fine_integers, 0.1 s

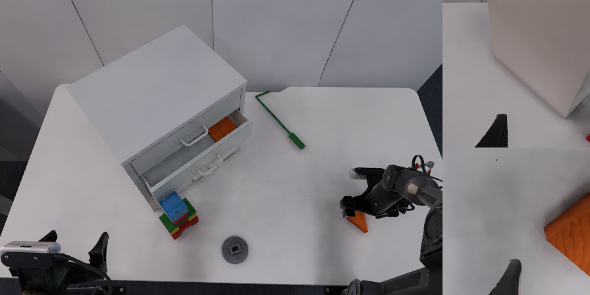R 224 -388 67, -5 1 -100, -3 -100 -1, 85. L 113 295 293, 86 -4 -51, -4 -100 1, 99. Camera -11 6 892, 48 0 -88, -1 -100 -1
22367,-38849,6662,-31340,423,782,8453,11294,29452,29303,27041,-462,15359,9920

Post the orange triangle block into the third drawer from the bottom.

22535,-38915,6596,-31349,468,724,8544,11302,29436,29316,27031,-459,15357,9920
